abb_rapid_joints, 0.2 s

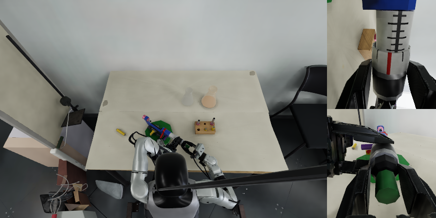R joints 1 -42 12 -15 39 -8 37, 261 -85 100, 61 79 4, 79 -61 -3, 30. L joints -115 16 -134 -30 108 -37 -74, 289 -50 101, 78 -60 -15, 10 -11 99, 38. Camera -96 17 1053, 53 1 -85, -3 -100 -3
T_ROB_R: MoveAbsJ [1.5,-41.7,12.3,-14.5,39.2,-7.8,36.9], vmax, fine, tool0;
T_ROB_R: g_MoveTo 30.1;
T_ROB_L: MoveAbsJ [-114.9,16.4,-133.6,-29.9,108.0,-36.5,-73.8], vmax, fine, tool0;
T_ROB_L: g_MoveTo 37.8;

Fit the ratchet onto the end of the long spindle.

T_ROB_R: MoveAbsJ [1.5,-42.0,12.3,-15.0,40.8,-6.3,36.9], vmax, fine, tool0;
T_ROB_R: g_MoveTo 0.0;
T_ROB_L: g_MoveTo 0.0;
